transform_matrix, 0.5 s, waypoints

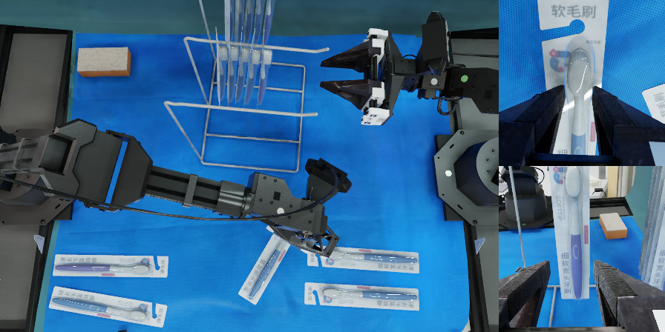R 129 -108 215, 8 100 -2, 100 -8 -2, 33. L -112 -64 12, -1 1 -100, -53 -85 0, 20. Camera -162 28 768, 24 -1 -97, 0 -100 1
right matrix: 0.021 0.996 0.085 0.129 0.016 -0.085 0.996 -0.108 1.000 -0.019 -0.018 0.215; gripper: 0.033
left matrix: 0.850 -0.526 -0.014 -0.112 -0.526 -0.851 0.010 -0.064 -0.017 -0.001 -1.000 0.012; gripper: 0.020

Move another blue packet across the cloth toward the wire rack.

right matrix: 0.019 0.996 0.083 0.128 0.016 -0.084 0.996 -0.108 1.000 -0.018 -0.018 0.216
left matrix: 0.856 -0.516 -0.006 -0.110 -0.516 -0.856 -0.002 -0.067 -0.004 0.005 -1.000 0.016; gripper: 0.033
